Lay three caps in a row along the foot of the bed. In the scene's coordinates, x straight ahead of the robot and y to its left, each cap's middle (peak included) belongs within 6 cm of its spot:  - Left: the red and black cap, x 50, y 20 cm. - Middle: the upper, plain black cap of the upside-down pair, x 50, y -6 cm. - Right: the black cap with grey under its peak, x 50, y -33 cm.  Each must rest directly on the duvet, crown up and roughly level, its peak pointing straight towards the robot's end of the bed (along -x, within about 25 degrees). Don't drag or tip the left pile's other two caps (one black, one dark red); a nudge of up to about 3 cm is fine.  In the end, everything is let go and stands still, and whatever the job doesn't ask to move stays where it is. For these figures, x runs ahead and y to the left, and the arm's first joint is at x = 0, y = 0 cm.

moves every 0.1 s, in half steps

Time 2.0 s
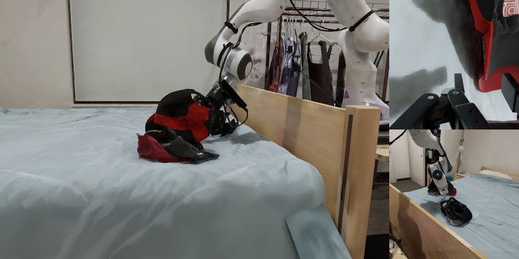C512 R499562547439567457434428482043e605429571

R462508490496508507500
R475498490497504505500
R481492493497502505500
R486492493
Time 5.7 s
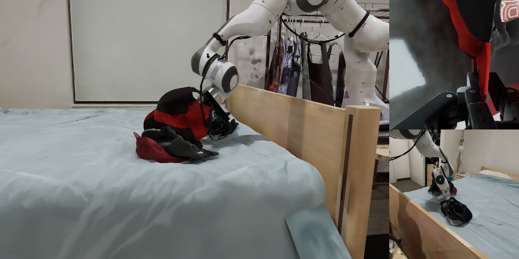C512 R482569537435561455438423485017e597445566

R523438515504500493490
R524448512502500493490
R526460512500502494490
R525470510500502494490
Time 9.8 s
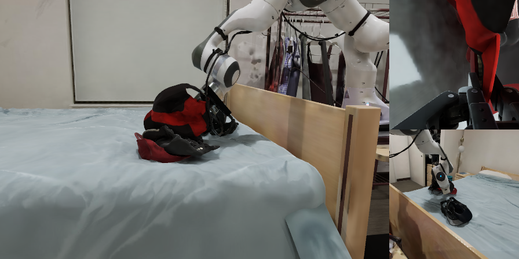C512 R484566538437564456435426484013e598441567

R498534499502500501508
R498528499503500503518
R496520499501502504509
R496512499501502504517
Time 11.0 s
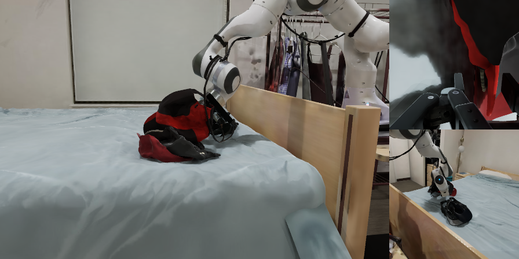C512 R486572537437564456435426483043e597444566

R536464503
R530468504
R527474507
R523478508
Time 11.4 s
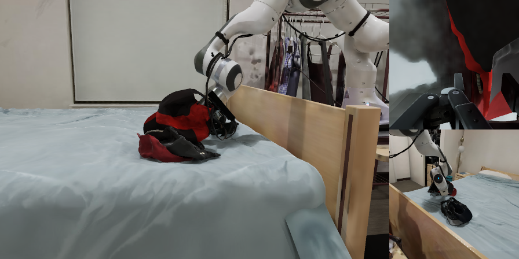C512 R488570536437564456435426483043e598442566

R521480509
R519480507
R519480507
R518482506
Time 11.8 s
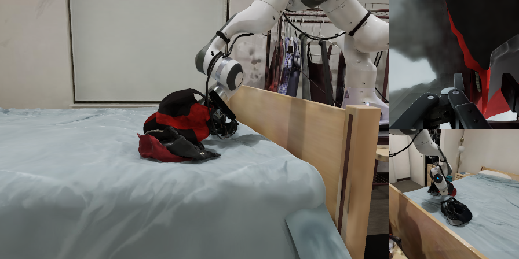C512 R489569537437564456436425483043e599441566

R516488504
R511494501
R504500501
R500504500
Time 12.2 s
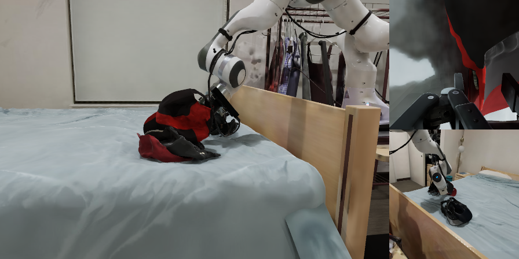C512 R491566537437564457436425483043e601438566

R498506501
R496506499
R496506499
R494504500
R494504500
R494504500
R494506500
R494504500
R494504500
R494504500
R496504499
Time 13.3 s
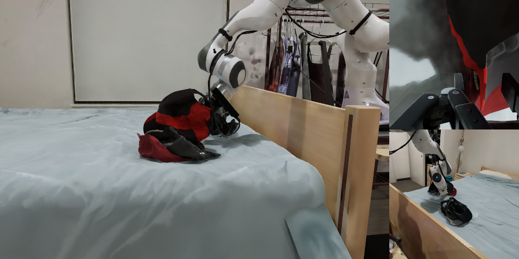C512 R491567537437564456436425483043e600438566

R496504501
hold
hold
hold
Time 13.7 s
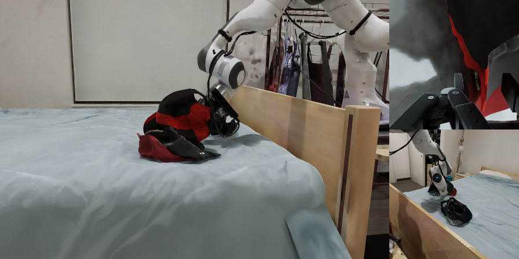C512 R490567537437564456436425483043e600439566

hold
hold
R501500502499500498460
R501500502499500498460
R501500502499500498461
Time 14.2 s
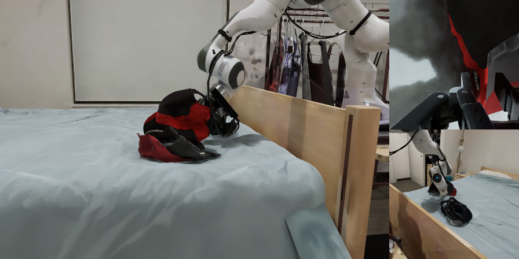C512 R490567537436564456436425483024e600439566

R502500501499500498471
R502500499499500498481
R502500499499500498491
R510508499501500498493
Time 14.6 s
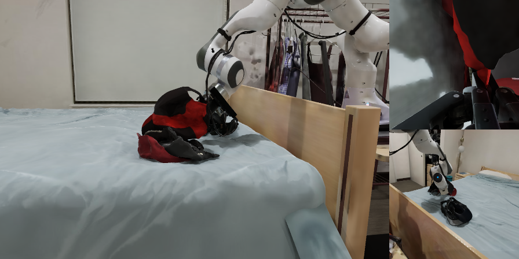C512 R489566538436563457437424484006e600439566

R514510496501498496495
R514510496501498496495
R514510496501498498495
R514510496
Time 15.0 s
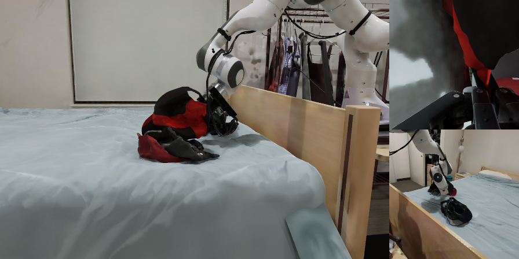C512 R489566538436563456436425484006e600439566

R514510496
R512510497
R512508497
R512506497
R510504497
R510500497
R508496498
R506488498
R503480497
R503478497
R504476499
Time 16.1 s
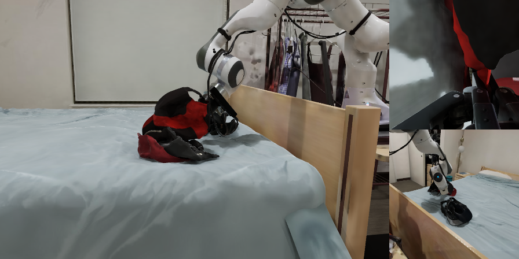C512 R489566538437564456436425483006e600438566

R504478499
R502478499
R502478499
R502478499
R502478499
R502478499
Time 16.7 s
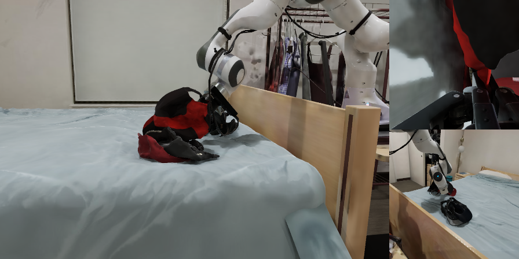C512 R490566537437564456436425482006e600438566

R498480501
R497484503
R497488503
R495494503
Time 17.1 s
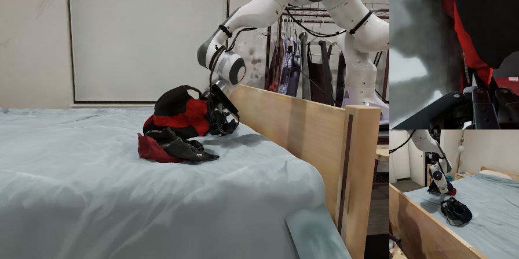C512 R490563537437564456436425483006e601436566

R495498503
R495500503
R495500503
R496500501
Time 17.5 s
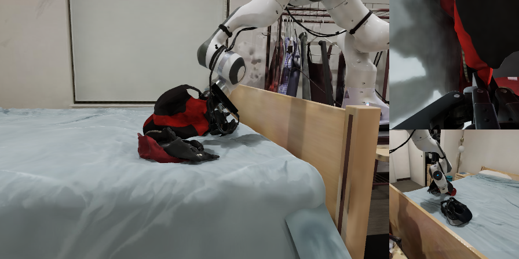C512 R490563538437564456436425483006e601436566

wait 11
R498492499
R498484501
R499472502
R501460504
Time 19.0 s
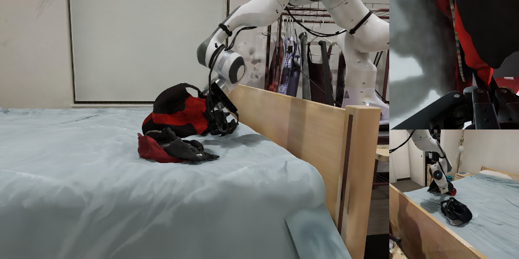C512 R489561537436564456436425483006e602435566

R506454507
R511452510
R517464510
R522478511
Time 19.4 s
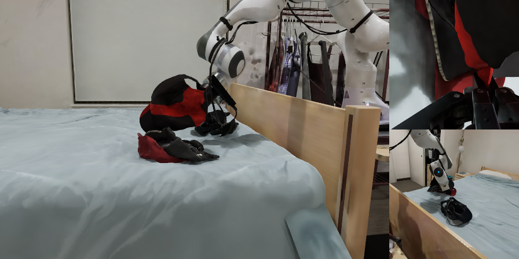C512 R488555537435562455438423484006e603433567

R522490511503502495495
R522498511502502493495
R520502511502502493495
R519502509503500495495
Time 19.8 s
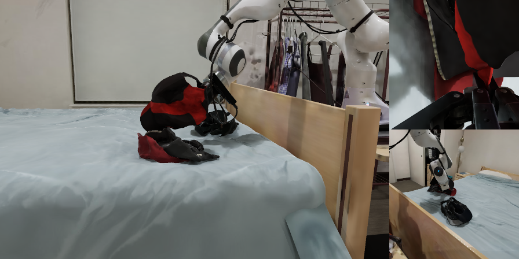C512 R488554538436562456437424484006e604432567

R517500510
R514498507
R509496504
R507496502
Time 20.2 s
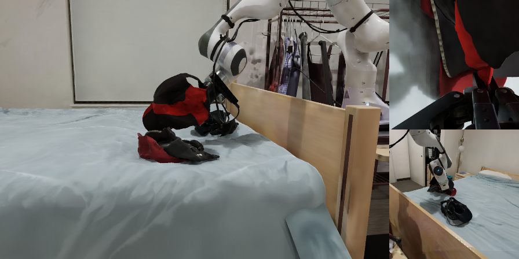C512 R490554538437564456436425483006e605431568

hold
hold
hold
R498502499
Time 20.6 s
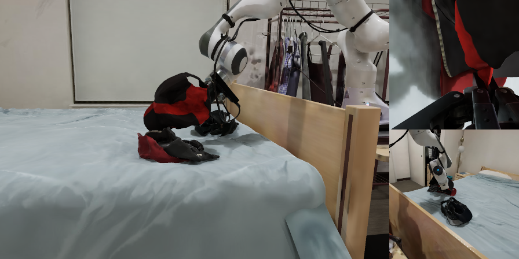C512 R491554539437564456436425483006e605430568

R498502499
R496502499
R496502499
R496502499
R496502499
R496502499
R496502499
R496502499
R496502499
R496502499
R496502499
R496502499
R496502499
R498490499495500497495
R500478500492500492495
R510454499483496484495
R522430498477494477495
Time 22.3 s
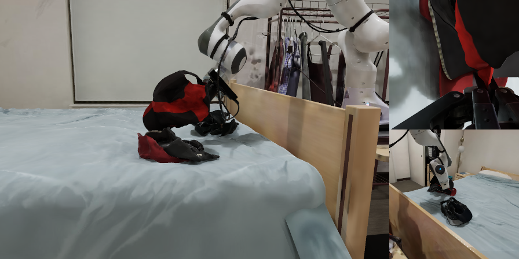C512 R490552538441566453432428485006e606429570

R549406497470492467495
R579390493464488460495
R625388489465484445495
R662390487464480435495
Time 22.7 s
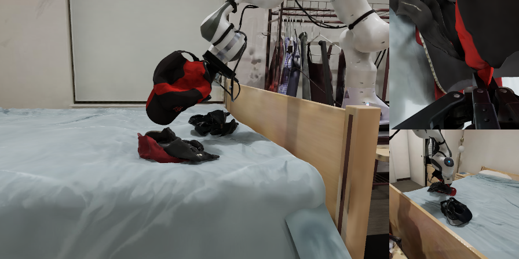C512 R496539537457568440420441490006e611421576

R694404483472478425495
R711416483476476417495
R714436478485476413495
R711452474488478410495
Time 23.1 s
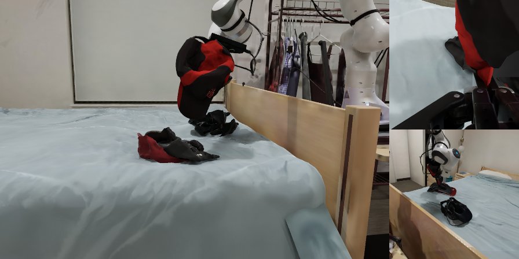C512 R521528533494570429405475483006e621412580

R695470470496480410495
R680482468500482409495
R661496467504484408495
R642506464507486409495
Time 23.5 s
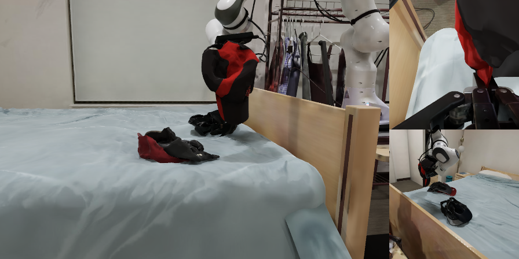C512 R548525529533564431406519474005e622412580

R617520458509488409495
R600534455511488408495
R581548453512490408495
R567556455514492407495
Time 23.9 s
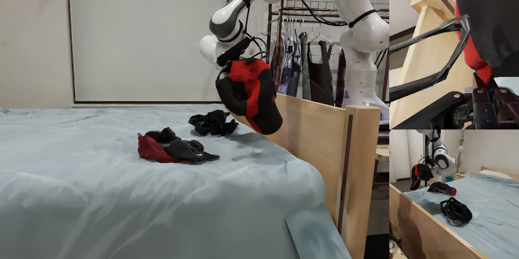C512 R565529524561547436425560473005e613420578

R548564462513496410495
R535566468512498414495
R519564476511498425495
R507558480509500433495
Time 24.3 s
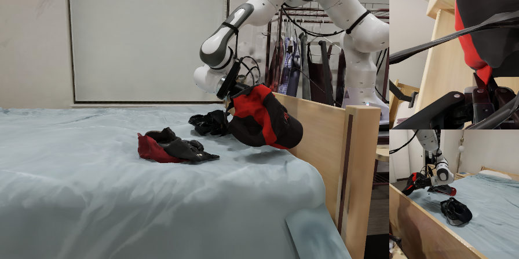C512 R572539521575527439452585478005e600435577

R495548483505502451495
R488540487501502467495
R485526498501504481495
R484526509506506490495
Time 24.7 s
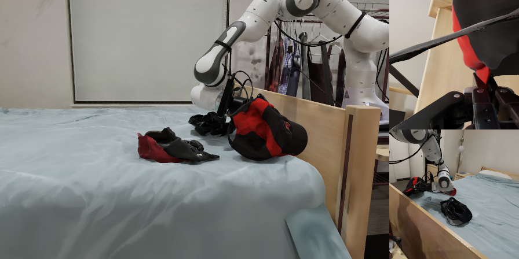C512 R572546521580513441470593480006e593448577

R485538523516508498514
R484550533526510503508
R486564541536510509516
R494560539538510510508
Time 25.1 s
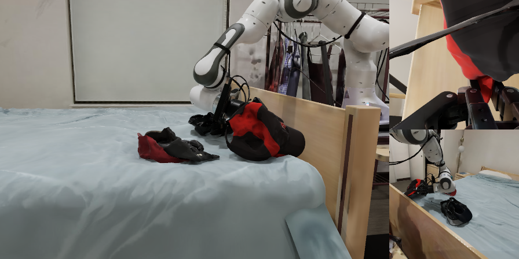C512 R569553526577521440468594492020e593449577

R505552528539510512521
R517538518537508513514
R527534507539506514532
R535524499537506515523
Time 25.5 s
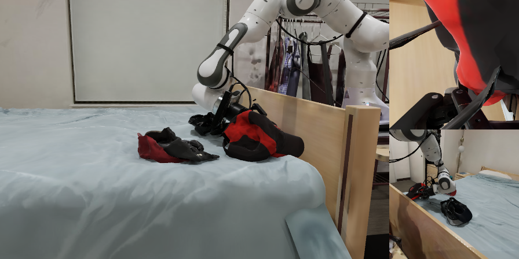C512 R569562529573536441463592510041e595446575

R526526503539506514539
R514530513540508516532
R492526531535508513523
R475518544530506513514
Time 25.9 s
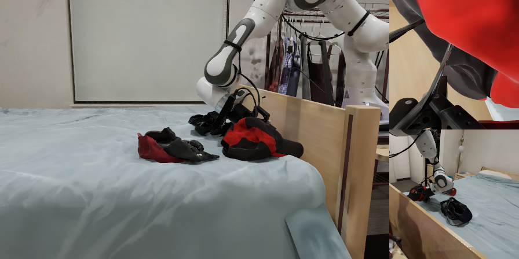C512 R568567530569550447458586527075e597441571

R469500546519504507500
R466494544512504507500
R477492529505502505500
R485490514
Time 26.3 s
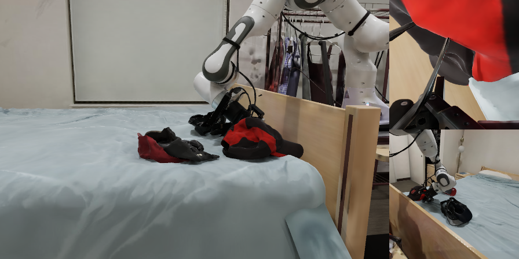C512 R564568536566555449456583533077e598440571

R493490506
R498490501
R500492500
R500492500
R502492499
R502492499
R502492499
R502492499
R502492499
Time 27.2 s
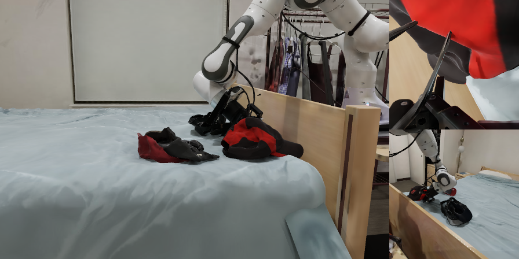C512 R563567537565556450455583534077e598440571

R503492497
R505494497
R505496497
R506498498
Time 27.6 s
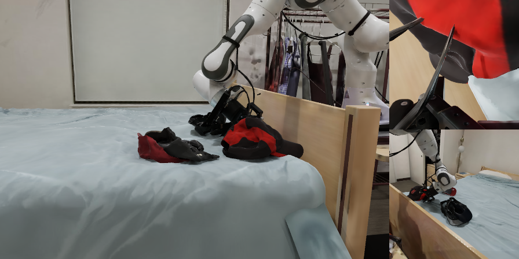C512 R563567537566556450455583534077e598440571

R504500499
hold
hold
R501496502506502507500
R497492505512504513500
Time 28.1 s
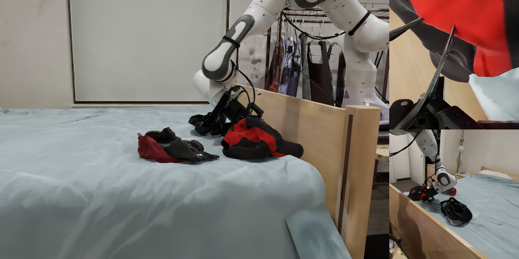C512 R563566537566557450455582534077e599439570

R492488517525504531488
R487486528535506545488
R491484550544506556472
R497482567550506561480
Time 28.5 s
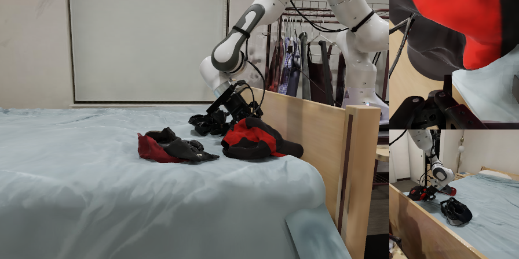C512 R560566541551575459442566548058e607429567

R503486588552504563462
R507492602554504562472
R507498612552504561462
R506504614551502559471
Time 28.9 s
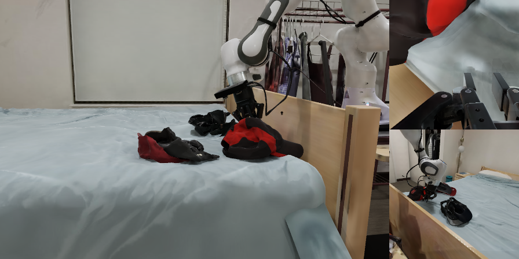C512 R559567555524595480429531563019e620416564

R499508620551502559477
R491512622553500560486
R482514617553500560500
R475518606553498560500
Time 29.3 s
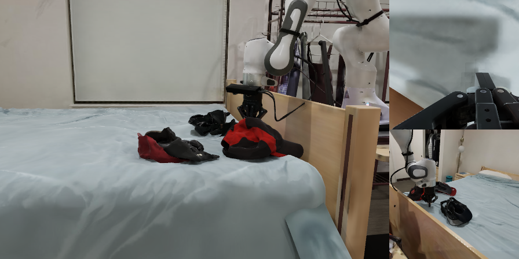C512 R559569574495600506427492568001e625413561

R459524586542496549500
R447536572535494538500
R431536566523494523500
R418532565514494515500
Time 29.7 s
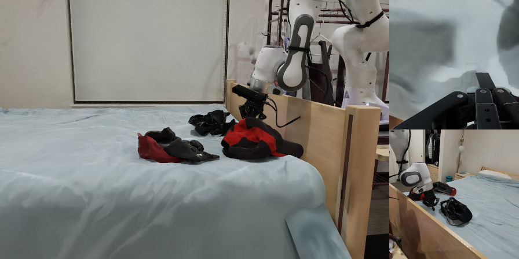C512 R556572586479595522430469565001e622418555

R409524564506496509500
R401516562502496508500
R400512560502494506500
R403512557501492504500
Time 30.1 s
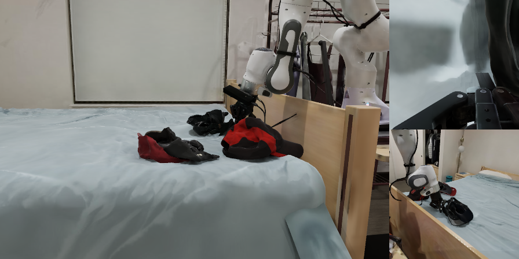C512 R546573596476594524432466565001e615422559

R409514555501490502500
R411516553500490500500
R413518552499490498500
R413518552499492498500
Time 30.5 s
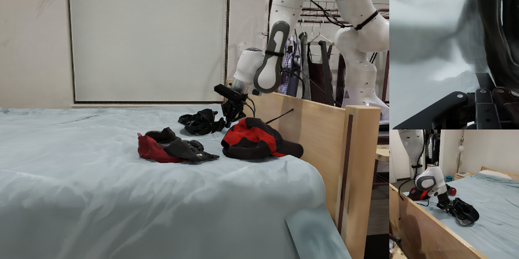C512 R538573606476594524432465565001e611424565

R420518542499492498500
R430518533500492500500
R445518519500490500500
R456520508499490498500
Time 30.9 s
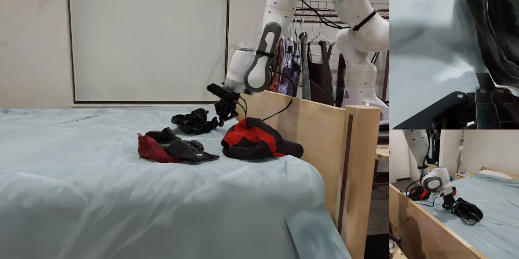C512 R531573612475594525433465565001e608426569

R467520499499490498500
R469518494499492498500
R473516493499492498500
R473516493499492498500
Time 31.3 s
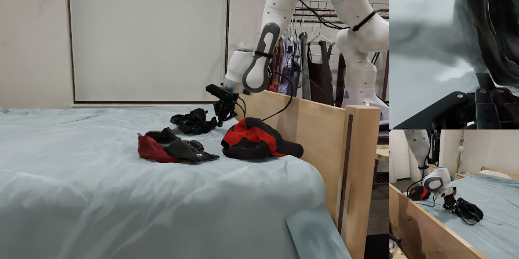C512 R530573612476594524432465565001e607427569

R476514494499492498500
R478514496500492500500
R485510500
R492506502
